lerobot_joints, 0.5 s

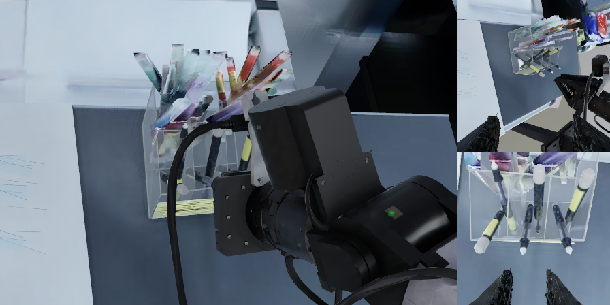R joints 26 66 44 -36 9 17, 273 -209 127, 54 8 -84, 11 -99 -3, 26. L joints -31 80 76 -39 26 -42, 290 45 274, 32 -71 -62, -16 -69 71, 53. Camera -8 -2 717, 47 -29 -83, -14 -96 26
{"right_j1.pos": 25.9, "right_j2.pos": 66.1, "right_j3.pos": 43.8, "right_j4.pos": -35.7, "right_j5.pos": 8.9, "right_j6.pos": 16.6, "right_grip.pos": 28, "left_j1.pos": -31.5, "left_j2.pos": 80.0, "left_j3.pos": 75.7, "left_j4.pos": -39.3, "left_j5.pos": 26.2, "left_j6.pos": -42.3, "left_grip.pos": 56}

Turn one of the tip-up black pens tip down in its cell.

{"right_j1.pos": 26.0, "right_j2.pos": 66.1, "right_j3.pos": 43.8, "right_j4.pos": -35.5, "right_j5.pos": 8.9, "right_j6.pos": 16.6, "right_grip.pos": 27, "left_j1.pos": -32.0, "left_j2.pos": 82.9, "left_j3.pos": 66.6, "left_j4.pos": -12.3, "left_j5.pos": 38.7, "left_j6.pos": -53.8, "left_grip.pos": 55}
